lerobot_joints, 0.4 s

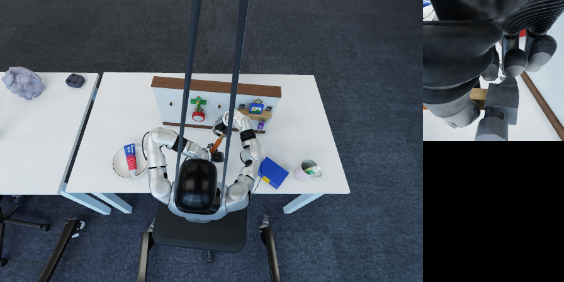R joints -70 -30 42 45 -18 -47 72, 331 -71 158, -53 -15 -83, 38 84 -39, 13, tips -41 79 126, -38 105 126, -32 75 77, -47 78 73, -57 81 60. L joints -98 32 -94 -30 82 -38 -27, 269 -37 154, 96 2 -27, -22 -50 -84, 37, tips 12 72 133, 10 123 131, 14 81 76, 29 84 75, 42 84 66. Camera -196 -47 1057, 48 3 -88, 9 -100 2
{"right_j1.pos": -70.3, "right_j2.pos": -29.8, "right_j3.pos": 42.3, "right_j4.pos": 44.8, "right_j5.pos": -18.4, "right_j6.pos": -46.9, "right_j7.pos": 72.5, "right_grip.pos": 15, "right_thumb_x.pos": -41.1, "right_thumb_y.pos": 79.4, "right_thumb_z.pos": 126.3, "right_index_x.pos": -38.5, "right_index_y.pos": 105.3, "right_index_z.pos": 126.0, "right_middle_x.pos": -32.5, "right_middle_y.pos": 75.1, "right_middle_z.pos": 77.3, "right_ring_x.pos": -47.2, "right_ring_y.pos": 78.0, "right_ring_z.pos": 73.1, "right_little_x.pos": -57.0, "right_little_y.pos": 80.8, "right_little_z.pos": 60.0, "left_j1.pos": -97.7, "left_j2.pos": 31.6, "left_j3.pos": -94.2, "left_j4.pos": -29.7, "left_j5.pos": 82.1, "left_j6.pos": -37.8, "left_j7.pos": -27.1, "left_grip.pos": 44, "left_thumb_x.pos": 12.0, "left_thumb_y.pos": 72.1, "left_thumb_z.pos": 133.1, "left_index_x.pos": 10.1, "left_index_y.pos": 122.6, "left_index_z.pos": 131.1, "left_middle_x.pos": 13.9, "left_middle_y.pos": 81.5, "left_middle_z.pos": 76.4, "left_ring_x.pos": 29.1, "left_ring_y.pos": 83.9, "left_ring_z.pos": 74.8, "left_little_x.pos": 42.4, "left_little_y.pos": 84.5, "left_little_z.pos": 66.2}

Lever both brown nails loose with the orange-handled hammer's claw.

{"right_j1.pos": -70.5, "right_j2.pos": -30.3, "right_j3.pos": 41.3, "right_j4.pos": 44.9, "right_j5.pos": -17.4, "right_j6.pos": -46.8, "right_j7.pos": 72.0, "right_grip.pos": 0, "right_thumb_x.pos": -41.1, "right_thumb_y.pos": 79.4, "right_thumb_z.pos": 126.3, "right_index_x.pos": -38.5, "right_index_y.pos": 104.8, "right_index_z.pos": 125.8, "right_middle_x.pos": -32.4, "right_middle_y.pos": 75.1, "right_middle_z.pos": 77.3, "right_ring_x.pos": -47.2, "right_ring_y.pos": 78.0, "right_ring_z.pos": 73.1, "right_little_x.pos": -57.0, "right_little_y.pos": 80.8, "right_little_z.pos": 59.9, "left_j1.pos": -97.7, "left_j2.pos": 31.6, "left_j3.pos": -94.3, "left_j4.pos": -29.7, "left_j5.pos": 82.1, "left_j6.pos": -37.7, "left_j7.pos": -27.0, "left_grip.pos": 0, "left_thumb_x.pos": 14.4, "left_thumb_y.pos": 80.5, "left_thumb_z.pos": 129.7, "left_index_x.pos": 11.8, "left_index_y.pos": 112.0, "left_index_z.pos": 128.7, "left_middle_x.pos": 13.9, "left_middle_y.pos": 81.5, "left_middle_z.pos": 76.4, "left_ring_x.pos": 29.1, "left_ring_y.pos": 83.9, "left_ring_z.pos": 74.8, "left_little_x.pos": 42.4, "left_little_y.pos": 84.5, "left_little_z.pos": 66.2}
